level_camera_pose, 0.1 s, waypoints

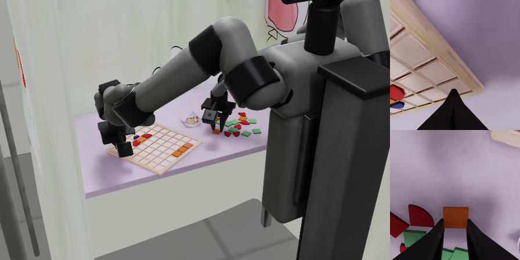R 77 854 1409, -1 100 0, -94 -1 35, 24. L -249 849 1296, -14 93 33, -92 0 -39, 0. Camera 867, 0 52 85, 100 0 0
R519713602499600500406499535024 L438712574486593533408500461000

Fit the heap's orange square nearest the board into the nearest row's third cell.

R520714603500600500407500536019 L438713574
